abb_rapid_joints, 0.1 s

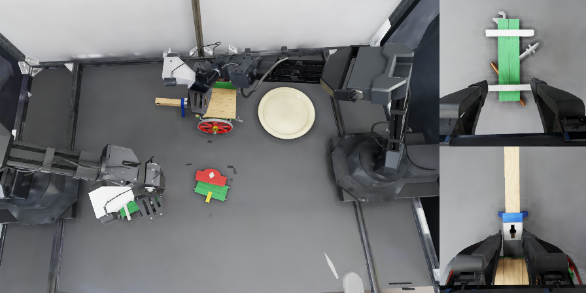R joints -27 29 -1 15 38 -31, 222 39 68, 5 45 -89, 99 -11 0, 22. L joints -7 13 25 -7 72 156, -56 175 58, -8 34 -94, 93 36 5, 51. Camera -162 -30 810, 31 -1 -95, -6 -100 -1
T_ROB_R: MoveAbsJ [-27.0,29.2,-1.5,14.7,38.3,-30.6], vmax, fine, tool0;
T_ROB_R: g_MoveTo 21.7;
T_ROB_L: MoveAbsJ [-7.2,12.6,25.1,-7.0,71.6,155.5], vmax, fine, tool0;
T_ROB_L: g_MoveTo 51.3;

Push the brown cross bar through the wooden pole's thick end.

T_ROB_R: g_MoveTo 0.0;
T_ROB_L: MoveAbsJ [-7.3,12.8,25.7,-6.9,70.9,155.6], vmax, fine, tool0;
T_ROB_L: g_MoveTo 51.9;
